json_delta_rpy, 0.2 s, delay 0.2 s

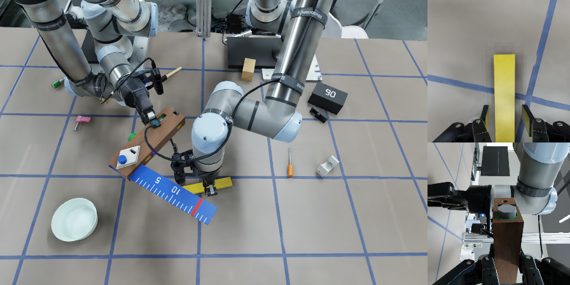R 507 -120 224, 84 54 1, -3 2 100, 31. L 587 16 30, 0 0 -100, -98 -22 0, 50. Camera 891 -2 803, -51 5 -86, 1 100 5

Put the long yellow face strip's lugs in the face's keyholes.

{"right": {"grip": 0.00}, "left": {"position": {"x": 0.0, "y": -0.1, "z": -1.8}}}
